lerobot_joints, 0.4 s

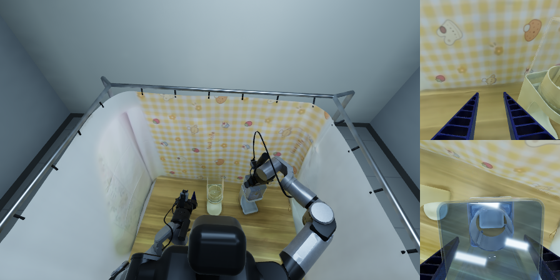R joints -92 -71 74 -86 -96 75 -68, 482 -256 273, 26 9 -96, 29 -96 -1, 97. L joints -5 31 -35 -130 -29 53 37, 447 123 224, 95 -15 -27, -15 -99 1, 40. Camera -60 -7 1278, 66 2 -75, 4 -100 1
{"right_j1.pos": -91.5, "right_j2.pos": -71.1, "right_j3.pos": 74.3, "right_j4.pos": -86.2, "right_j5.pos": -95.7, "right_j6.pos": 74.6, "right_j7.pos": -68.4, "right_grip.pos": 93, "left_j1.pos": -5.3, "left_j2.pos": 31.1, "left_j3.pos": -34.5, "left_j4.pos": -130.1, "left_j5.pos": -29.0, "left_j6.pos": 52.8, "left_j7.pos": 37.0, "left_grip.pos": 38}

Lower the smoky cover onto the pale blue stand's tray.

{"right_j1.pos": -91.4, "right_j2.pos": -71.1, "right_j3.pos": 74.4, "right_j4.pos": -86.2, "right_j5.pos": -95.7, "right_j6.pos": 74.5, "right_j7.pos": -68.6, "right_grip.pos": 100, "left_j1.pos": -5.3, "left_j2.pos": 31.1, "left_j3.pos": -34.5, "left_j4.pos": -130.1, "left_j5.pos": -29.0, "left_j6.pos": 52.8, "left_j7.pos": 37.0, "left_grip.pos": 39}
